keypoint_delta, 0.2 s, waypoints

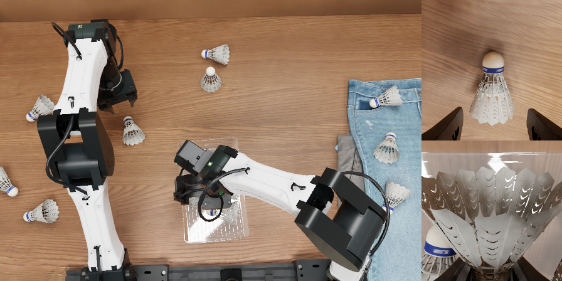R -4 896 181, -9 100 -2, -9 1 100, 26. L -235 841 395, 4 99 -15, 93 2 37, 48. Camera 939, -1 94 34, 100 1 0

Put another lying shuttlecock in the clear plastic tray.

R503502498502500502503501493 L500500500504500502496500498
